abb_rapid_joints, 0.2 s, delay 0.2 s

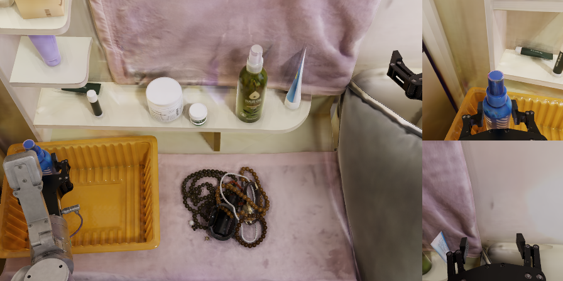R joints 11 8 3 -117 8 53 7, 570 -228 329, 96 12 -26, 13 -99 0, 71. L joints 5 28 18 -95 -35 6 37, 510 349 102, 89 33 -30, 34 -94 0, 41. Camera 120 56 894, 49 1 -87, 2 -100 0
T_ROB_R: MoveAbsJ [10.8,8.0,3.0,-117.0,7.6,52.6,7.5], vmax, fine, tool0;
T_ROB_R: g_MoveTo 70.6;
T_ROB_L: MoveAbsJ [5.2,27.6,17.7,-95.2,-35.2,5.8,36.9], vmax, fine, tool0;
T_ROB_L: g_MoveTo 40.6;

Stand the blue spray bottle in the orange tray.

T_ROB_L: MoveAbsJ [5.1,27.2,18.1,-93.6,-34.8,4.4,36.4], vmax, fine, tool0;
T_ROB_L: g_MoveTo 0.0;
